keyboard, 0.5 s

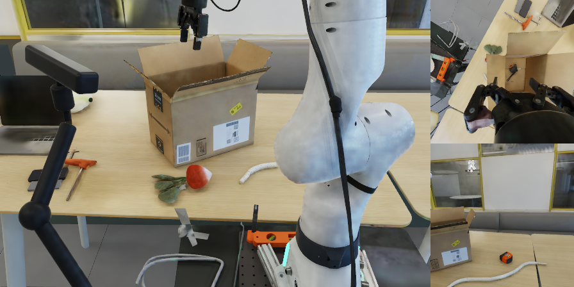R -76 319 1097, -14 99 -7, -48 0 88, 88. Camera 728, 0 51 86, 100 0 0

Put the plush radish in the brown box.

> d18 f13 s50 i3 e4 j4 x1
